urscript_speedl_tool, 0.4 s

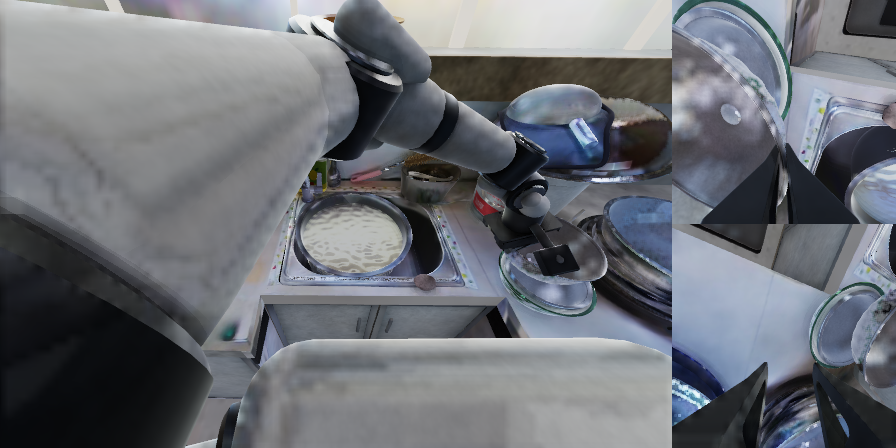R 502 348 111, -12 94 31, -33 -33 88, 40. L 365 388 310, 30 95 6, -95 30 -9, 5. Base. Camera 533, 0 72 70, 100 -1 0

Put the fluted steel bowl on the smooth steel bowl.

speedl(in_tool([0.000, 0.000, 0.000, 0.00, 0.00, 0.00]), a=5) # right
rq_move(143) # right
speedl(in_tool([0.069, -0.061, 0.016, 0.03, 0.05, 0.02]), a=5) # left
rq_move(255) # left
set_base([0.000, 0.000, 0.000])
